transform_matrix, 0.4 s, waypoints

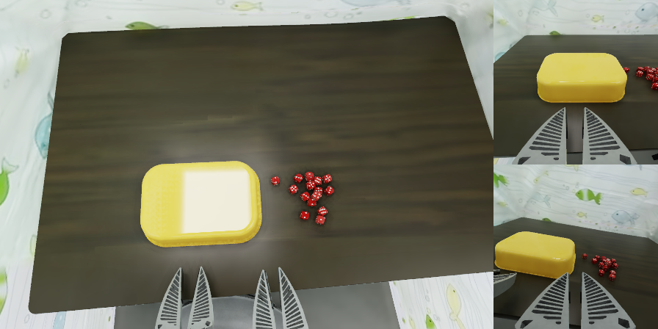R 437 -94 82, 91 9 -41, 16 -98 15, 20. L 436 53 45, 78 5 -62, 6 -100 0, 29. Base. Camera 475 -38 637, 29 -1 -96, 1 -100 2
right matrix: 0.388 0.162 0.907 0.437 0.199 -0.976 0.089 -0.094 0.900 0.146 -0.411 0.082; gripper: 0.020
left matrix: 0.619 0.058 0.783 0.436 0.036 -0.998 0.045 0.053 0.785 0.000 -0.620 0.045; gripper: 0.029
base: 0.000 0.000 0.000

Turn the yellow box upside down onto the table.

right matrix: 0.388 0.161 0.907 0.437 0.200 -0.976 0.088 -0.093 0.900 0.147 -0.411 0.083; gripper: 0.022
left matrix: 0.619 0.058 0.783 0.438 0.038 -0.998 0.044 0.053 0.784 0.002 -0.621 0.047; gripper: 0.028
base: -0.001 0.000 0.000
